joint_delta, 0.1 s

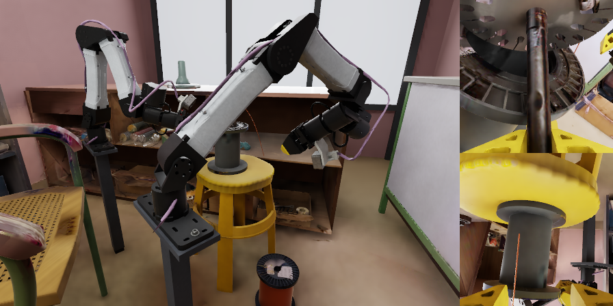R joints -14 137 109 -87 -45 47, 393 -285 136, -12 76 -64, -96 -26 -12, 36. L joints -61 103 29 56 -26 -37, 265 -19 164, 80 -53 -27, -37 -80 47, 14. Camera -163 -687 346, 60 73 -33, 77 -64 0

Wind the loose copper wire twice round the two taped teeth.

R503525488488450531499 L513490489505548530486
